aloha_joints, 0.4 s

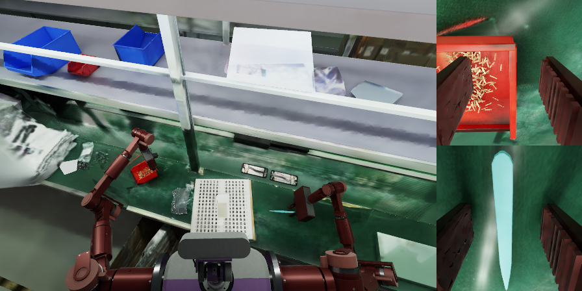R joints 115 -47 -95 -97 67 110 112, 384 -403 18, 3 33 -94, -100 8 0, 38. L joints 16 68 -29 -59 -65 101 27, 639 397 119, -1 0 -100, -84 -54 1, 38. Camera -78 -19 1217, 62 1 -79, -1 -100 -2
[0.278, 1.189, -0.508, -1.023, -1.140, 1.767, 0.472, 0.41, 1.999, -0.815, -1.657, -1.692, 1.167, 1.917, 1.951, 0.41]

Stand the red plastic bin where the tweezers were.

[0.318, 1.124, -0.522, -1.102, -1.142, 1.766, 0.447, 0.41, 2.031, -0.789, -1.641, -1.746, 1.189, 1.997, 2.002, 0.67]
